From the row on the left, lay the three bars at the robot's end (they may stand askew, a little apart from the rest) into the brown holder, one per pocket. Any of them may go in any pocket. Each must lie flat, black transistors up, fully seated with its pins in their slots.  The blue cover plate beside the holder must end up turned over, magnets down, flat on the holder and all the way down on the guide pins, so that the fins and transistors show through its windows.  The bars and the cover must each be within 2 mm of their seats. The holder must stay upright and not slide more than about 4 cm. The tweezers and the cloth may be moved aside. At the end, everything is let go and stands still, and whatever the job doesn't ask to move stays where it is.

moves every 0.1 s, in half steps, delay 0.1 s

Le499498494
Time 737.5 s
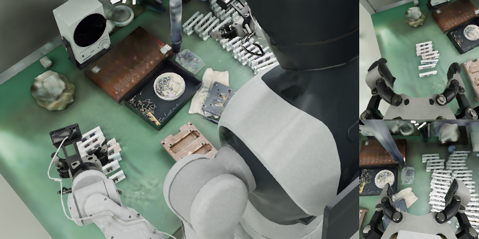C561 R530771485441559555568499574121e620765400 L435766373469556577593500537120e515753282

L500498500502500500500e492488479
L500496500506500501500e483476458
L500498500506500499500e475462439
L502502498506500499500e464446427
L502504498506500499500e455432422
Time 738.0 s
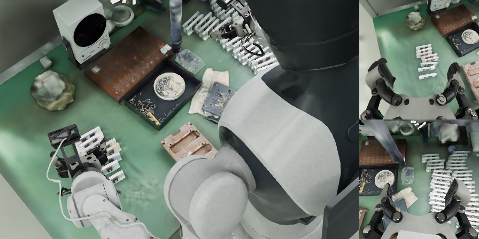C561 R530771485441559555568499574121e620765400 L434764374468551580593499538120e511747273

L504512496504498496500e447418421
L506518497502498498500e438406428
L509526495502498498500e430400440
L511532493e425396455
L513536491498498502500e421396471
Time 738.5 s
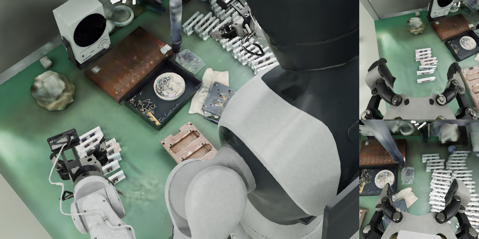C561 R530771485441559555568499574121e620765400 L434765374466546582591495540120e496726256

L515538490e419402487
L521542488496500502500e423414501
L519542488494500503500e428428514
L521538488493502505500e435442521
L519532490495502506500e447456522
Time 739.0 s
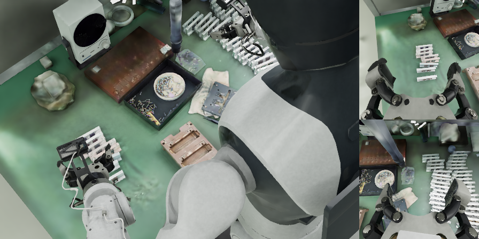C561 R530771485441559555568499574121e620765400 L437773373462545581590499543120e477704255

L517526490e462470520
L513518493e476482513
L506508497e491492505
hold
hold
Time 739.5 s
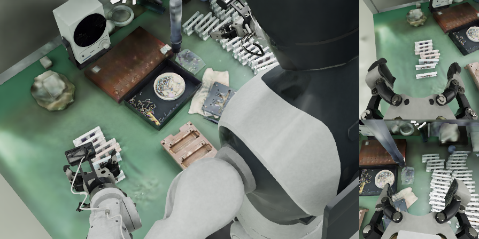C561 R530771485441559555568499574121e620765400 L439777371462546581591501542120e469698258

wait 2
Le500500500
L498502500e500502502
L498506498502496500500e500506502
L498512498504494498500e500512502
L500516498507494495500e500516502
L498518498509492495500e500518504
L500520496509490495500e500522504
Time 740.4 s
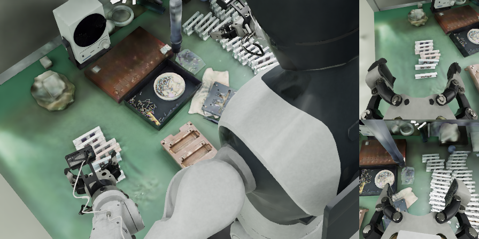C561 R530771485441559555568499574121e620765400 L439779371460543581589497546120e469701259

L500524496509490495500e499524506
L502526498511490495500e497526508
L504528496511490495500e497528510
L508530497508490497500e495530511
L510532497508490497500e494530515
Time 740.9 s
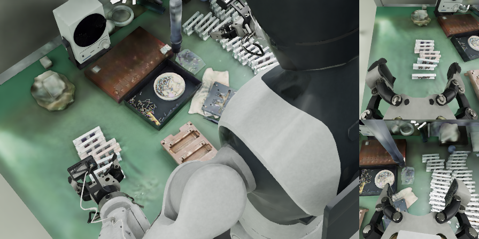C561 R530771485441559555568499574121e620765400 L440785370454538580584490553120e469707261

L514534500508492497500e492532517
L514534500506492499500e490530519
L516532500506494499500e490530521
L520532502506496501500e487528523
L518532500504496502500e485528526
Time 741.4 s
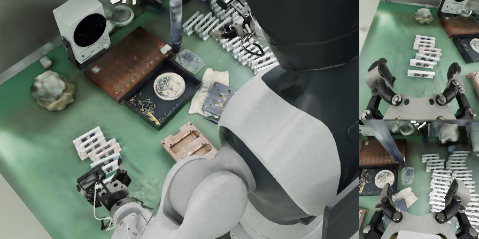C561 R530771485441559555568499574121e620765400 L443793369448533579580485559120e466714265

L520528500504498504500e485524526
L518524500503500506500e483520528
L518524498501502506500e483518528
L514520498501504508500e483514528
L512516497501504510500e483512528
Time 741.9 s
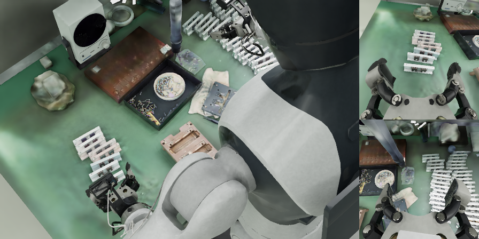C561 R530771485441559555568499574121e620765400 L448799368446528579580487559120e462719272

L510514497499504512500e483510528
L508510497499506510500e483508526
L506508497501506510500e483504524
L503506494499506512500e485504522
L502504496499506510500e488502519
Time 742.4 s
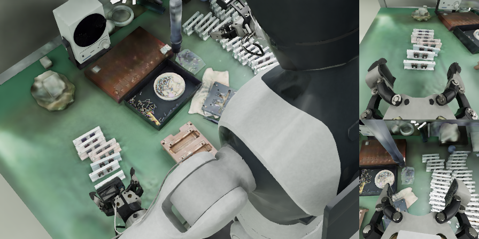C561 R530771485441559555568499574121e620765400 L450802367446523581583495556120e458721278

L500502496499506508500e490500517
L500502496499504508500e490500513
L498502498499502506500e493502511
Le495500507
Le498500502
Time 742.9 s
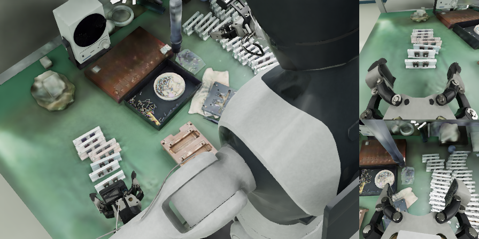C561 R530771485441559555568499574121e620765400 L450803366448520583585500553120e456721281

hold
hold
hold
hold
L495514511500500502486
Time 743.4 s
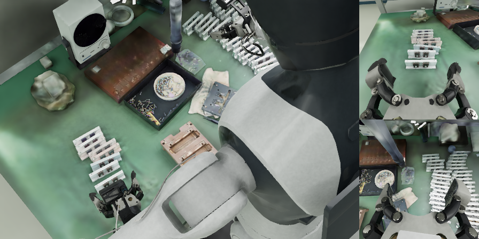C561 R530771485441559555568499574121e620765400 L450803366448520583585501553120e456722282

L487526523500500500486
L485528528500500500490
L483524526
L488518521
L488512515
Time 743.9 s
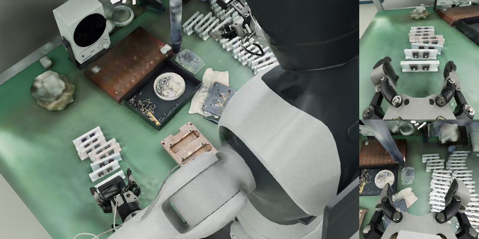C561 R530771485441559555568499574121e620765400 L447809371448520583585501553106e457726285

L493506509
L495504506
L498502504502500500466
L498500502502500500466
L498498502500500500478
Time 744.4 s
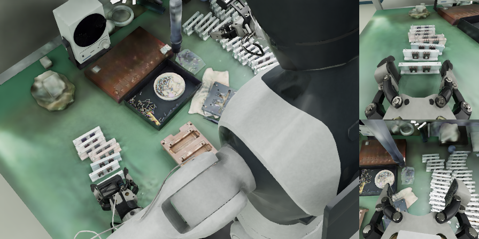C561 R530771485441559555568499574121e620765400 L446810372448520583585501553093e457728286

L498498502500500500482
L498498500500500500482
L498498500500500500482
L502496496
L507492493
L507466491
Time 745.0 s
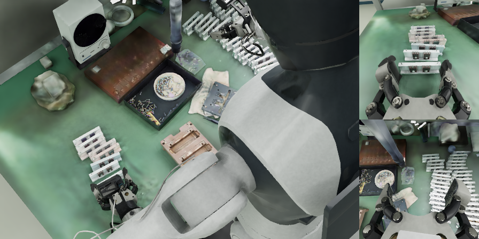C561 R530771485441559555568499574121e620765400 L446810372448520583585501553091e457727286

L509440489500500498490
L524436501496500485490
L539444514489500475490
L543462525488500466490
L545482529488502464490
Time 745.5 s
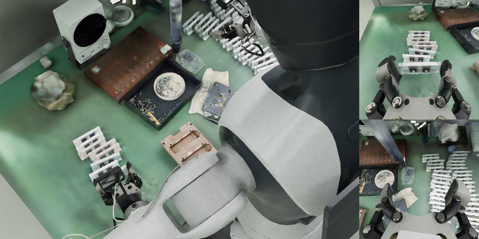C561 R530771485441559555568499574121e620765400 L452798372450532581584494554091e453716281

L545492533490504463490
L543492533490504463490
L540490535488504466490
L542490537488506466490
L542490537483508470490
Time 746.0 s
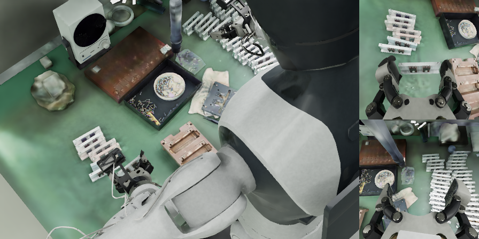C561 R530771485441559555568499574121e620765400 L463798379468557576580473554091e451710281

L542492537479510473490
L544490539476510479490
L544490541472510485490
L544490541469508488490
L540488541468508494490
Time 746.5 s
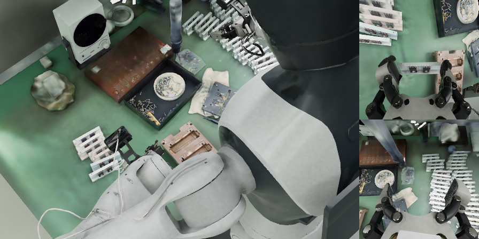C561 R530771485441559555568499574121e620765400 L475798386487579559577471556091e448710289

L540490539466508496490
L538492539466506498490
L534494536466504502490e456372722
L517496528457506509490e485354734
L509494531450506512490e518360726
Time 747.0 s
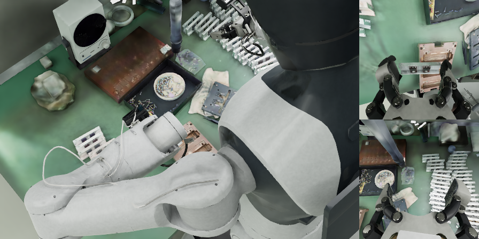C561 R530771485441559555568499574121e620765400 L489798393498594535578480560091e442707318

L506490539450504510490e550382699
L515488548461502504490e562422646
L525496541470500495490
L517500526483500494490
L512510519489500495490e537478548
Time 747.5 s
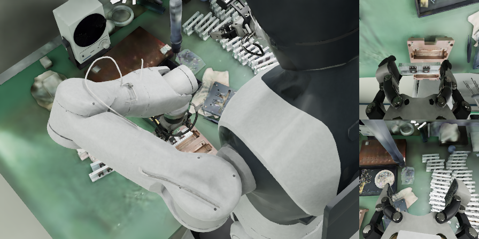C561 R530771485441559555568499574121e620765400 L496797400499600499579501561091e451687357

L513518514487498494490e542478551
L507518513488500497490
L505514511490500497490
L503510506494498497490e527484527
L502512502e528478523
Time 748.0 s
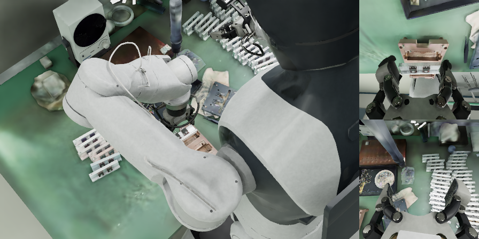C561 R530771485441559555568499574121e620765400 L500800403505599489579503562091e459684366

L490512503
L494508501
L498506500
L500510498e522484517
L498510498e526480519
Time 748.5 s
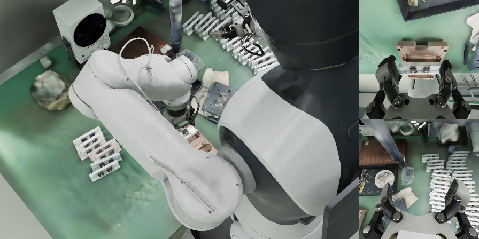C561 R530771485441559555568499574121e620765400 L500802403506599488578503562091e462682369

L490508501
L492506501
L498504500
L500504498e515488510
Le519486512
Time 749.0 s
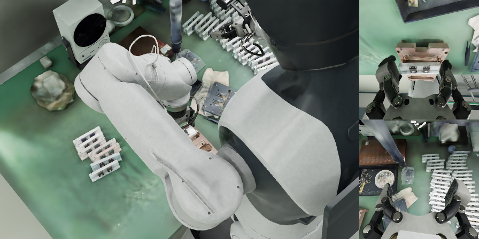C561 R530771485441559555568499574121e620765400 L500804403506599488578503562091e465680372

L494500501
hold
hold
hold
hold
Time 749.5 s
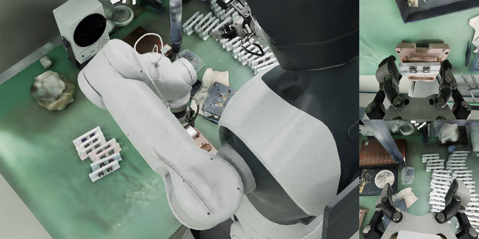C561 R530771485441559555568499574121e620765400 L499804403505599488578503562091e467679373

hold
hold
hold
L502504498502502500490
L506508499
L509510495502502498490
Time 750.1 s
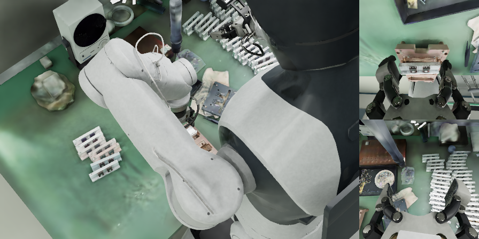C561 R530771485441559555568499574121e620765400 L499804404505599489579503562091e468679373

L507510495
L505508494
L502508496e511500507
L500508498e511498509
L498506500
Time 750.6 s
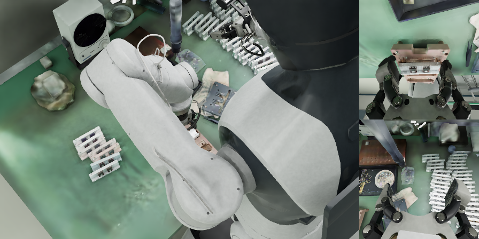C561 R530771485441559555568499574121e620765400 L501807403506599490579501561091e468680374

L498506500
L504504500
L508502503
L506504503
L504504500502500498490
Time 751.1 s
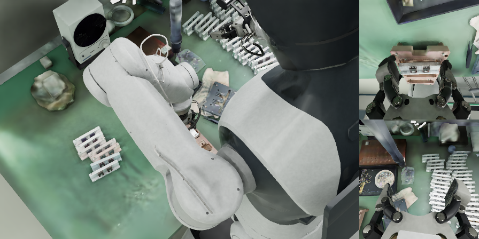C561 R530771485441559555568499574121e620765400 L501807404505599490579502561091e469680374

L502504496
L505504494502500496490
L505504493
L507502491
L505500493
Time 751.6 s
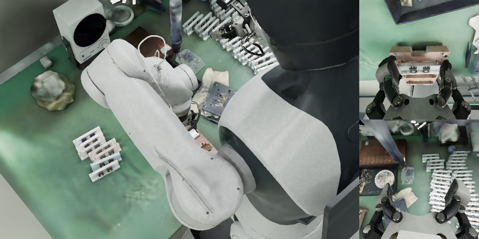C561 R530771485441559555568499574121e620765400 L501808403507599492579500561091e468680374

L502500496
hold
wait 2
L502500498500500500516
L502500498500500500516
L502500498500500498513
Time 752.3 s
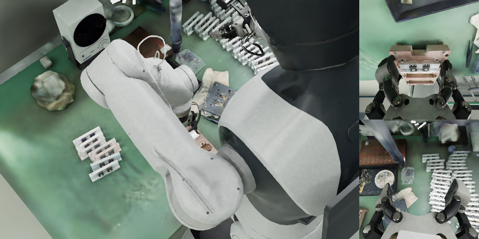C561 R530771485441559555568499574121e620765400 L501808403507599492579499561097e468680374

hold
hold
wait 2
L496474498502500502500
L492448497504500504500
L470450495517502512500
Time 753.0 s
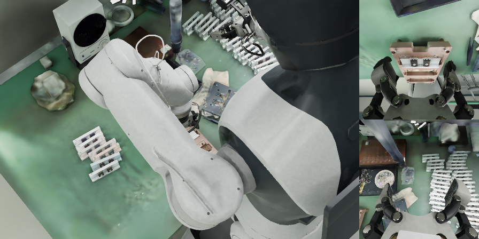C561 R530771485441559555568499574121e620765400 L501805402507599492579499561105e467678372

L453466485528504517500
L451484468530502520500
L452494466528502519500
L452500466528502519500
L447500468530502522500e462516463
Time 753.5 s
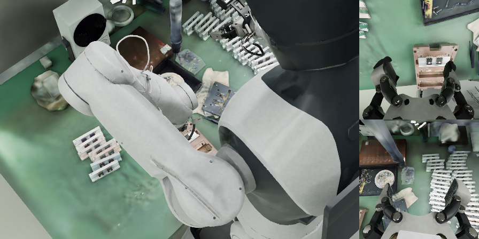C561 R530771485441559555568499574121e620765400 L490799398490598518581497559105e460671364

L450502464528502521500e462526465
L454506463526502519500
L454506465528502519500
L450506462528502519500
L450506460526502519500
